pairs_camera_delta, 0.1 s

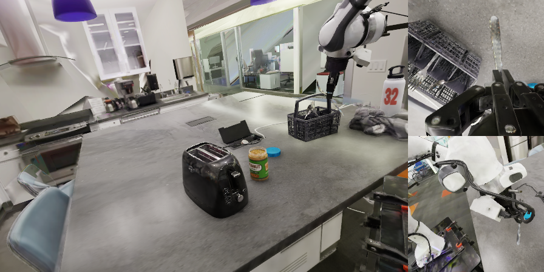R 531 -171 902, 15 80 58, -54 56 -63, 8. Camera 502, -15 -92 -36

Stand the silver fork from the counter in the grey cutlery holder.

position x=+16 y=-25 z=+34 rotation rx=+2.7 ry=+0.3 rz=+5.6 grip=-8
